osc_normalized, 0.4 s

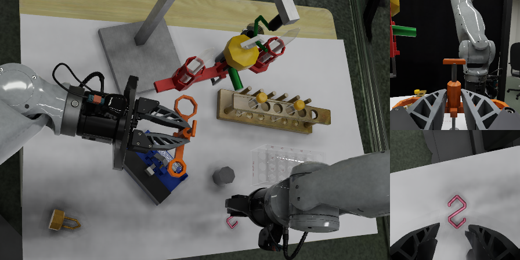R 198 -258 38, 1 0 -100, 20 98 0, 37. L 312 -65 232, -24 -97 8, -97 24 0, 16. Camera 149 203 924, 22 -38 -90, -10 -93 37

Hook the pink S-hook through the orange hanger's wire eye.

[0.002, -0.004, -0.036, 0.000, 0.000, 0.000, 0.03, 0.000, 0.000, 0.000, 0.000, 0.000, 0.000, 1.00]
